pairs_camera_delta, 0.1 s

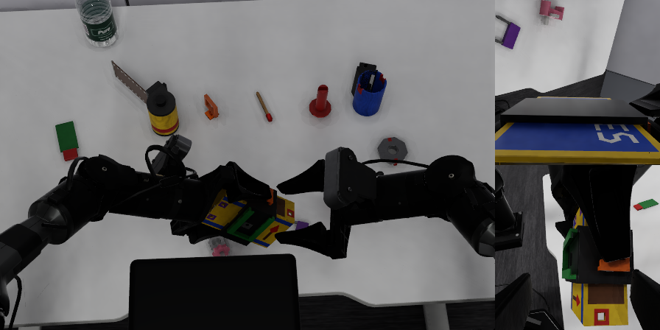R 54 63 989, -90 16 40, 9 -84 54, 70. L -3 60 1029, 84 16 52, 51 -56 -65, 85. Camera 1144, 0 -45 -89

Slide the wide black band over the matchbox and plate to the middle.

R: position x=+0 y=+0 z=+0 rotation rx=-0.1 ry=-0.1 rz=-0.1 grip=-1 | L: position x=-6 y=+4 z=+0 rotation rx=+4.0 ry=-1.0 rz=+1.8 grip=-12
